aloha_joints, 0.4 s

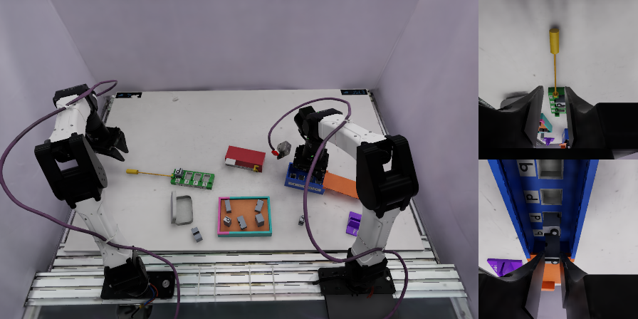R joints 17 108 79 -61 0 -57, 320 -242 66, 0 -1 -100, 96 -28 0, 19. L joints 19 121 109 -78 0 -61, 382 401 116, 1 0 -100, 98 -19 1, 30. Camera -172 7 881, 56 1 -83, -2 -100 -2
[0.330, 2.108, 1.907, -1.363, 0.000, -1.057, 0.36, 0.290, 1.876, 1.372, -1.072, 0.004, -0.993, 0.22]

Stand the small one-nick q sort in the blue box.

[0.330, 2.108, 1.907, -1.363, 0.000, -1.057, 0.36, 0.294, 1.874, 1.347, -1.047, 0.009, -0.989, 0.00]
